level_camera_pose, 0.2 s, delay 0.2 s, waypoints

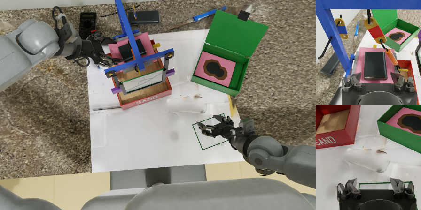R 189 1001 189, -42 78 47, 89 25 38, 80. L -134 818 392, 62 73 28, 40 0 -91, 73. Camera 1044, 0 97 24, 100 0 0
R547750297458578547589525538080 L466705348562573528540500409073

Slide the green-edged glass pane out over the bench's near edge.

R544751296460582541585516551082 L466704348562573528541500409073
